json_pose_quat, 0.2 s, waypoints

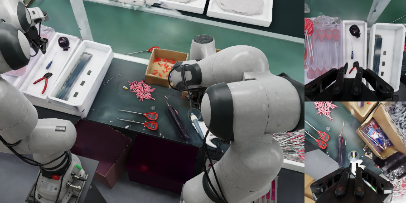R 407 -185 142, -11 -12 -99, 71 -70 1, 19. L 438 574 229, 10 1 -100, -2 -100 -1, 37. Camera -240 -148 1151, 51 14 -85, 26 -96 0
{"right": {"position": [0.407, -0.185, 0.142], "rotation": [0.033, 0.920, 0.383, -0.072], "gripper": 0.019}, "left": {"position": [0.438, 0.574, 0.229], "rotation": [0.003, -0.999, 0.008, -0.049], "gripper": 0.037}}

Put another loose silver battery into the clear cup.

{"right": {"position": [0.381, -0.210, 0.171], "rotation": [0.028, 0.921, 0.383, -0.066]}, "left": {"rotation": [0.003, -0.999, 0.008, -0.048], "gripper": 0.036}}
